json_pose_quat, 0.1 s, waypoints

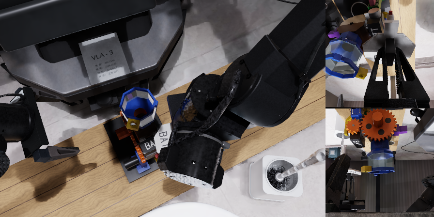R 206 -108 378, -2 61 -79, -100 -6 -2, 100. L 305 83 389, -7 -12 -99, 99 -13 -6, 10. Camera 427 4 912, -33 12 -94, 34 94 0
{"right": {"position": [0.206, -0.108, 0.378], "rotation": [0.228, -0.693, 0.645, 0.228], "gripper": 0.100}, "left": {"position": [0.305, 0.083, 0.389], "rotation": [0.023, 0.750, 0.657, -0.068], "gripper": 0.010}}

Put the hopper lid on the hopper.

{"right": {"position": [0.207, -0.108, 0.378], "rotation": [0.230, -0.692, 0.645, 0.228], "gripper": 0.101}, "left": {"position": [0.272, 0.031, 0.426], "rotation": [0.050, 0.817, 0.569, -0.084], "gripper": 0.000}}
